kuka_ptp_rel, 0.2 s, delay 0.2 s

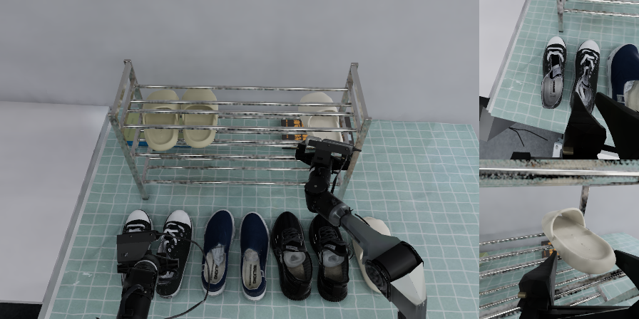R joints 31 118 -91 -91 43 105, 548 -129 233, 94 -24 -26, -24 -97 1, 99. L joints -2 45 -32 11 47 -14, 212 332 155, 56 14 -82, 15 -99 -7, 32. Camera -191 85 1126, 60 3 -80, 4 -100 0

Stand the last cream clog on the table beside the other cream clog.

R: PTP_REL {A1 0.51, A2 0.35, A3 -0.45, A4 0.27, A5 0.46, A6 -0.14}
R: GRIP(99.6)
L: PTP_REL {A1 0.14, A2 -0.08, A3 -0.05, A4 -0.17, A5 0.04, A6 0.34}
